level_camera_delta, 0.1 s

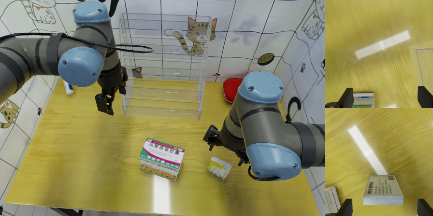R 183 612 289, 2 100 3, 85 0 -53, 87. L -156 553 448, 0 100 0, 33 0 94, 87. Camera 755, -1 79 61, 100 1 0

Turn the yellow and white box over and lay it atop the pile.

R485511475536500478501 L500500500500500500499
